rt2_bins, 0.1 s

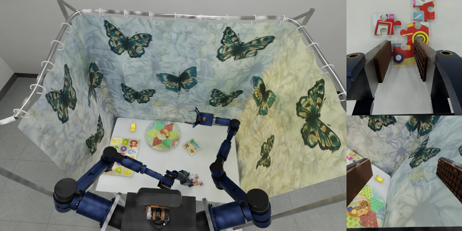R 586 -105 325, 11 99 -1, 75 -7 66, 75. L 252 -178 19, 16 -45 -88, -95 -31 -1, 29. Camera -146 -44 1390, 57 2 -82, 6 -100 2

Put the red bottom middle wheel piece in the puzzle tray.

0 128 128 128 128 128 128 0 128 128 128 128 128 128 176
